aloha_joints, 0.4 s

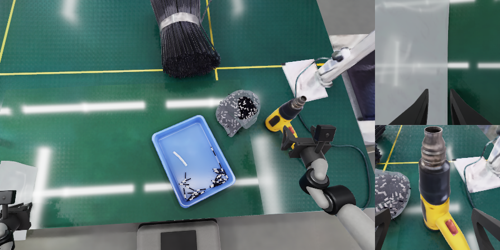R joints -28 76 -49 -97 76 -12 12, 519 -423 200, 91 -7 -40, -8 -100 0, 89. L joints 30 54 31 -104 29 44 -21, 354 530 16, 52 11 -85, -2 -99 -14, 24. Camera 340 -22 852, 32 -6 -95, -8 -100 3
[0.525, 0.948, 0.534, -1.820, 0.513, 0.760, -0.372, 0.27, -0.482, 1.320, -0.858, -1.688, 1.323, -0.212, 0.207, 0.99]

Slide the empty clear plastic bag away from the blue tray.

[0.613, 0.991, 0.605, -1.811, 0.515, 0.695, -0.442, 0.27, -0.482, 1.320, -0.858, -1.688, 1.323, -0.212, 0.207, 1.00]
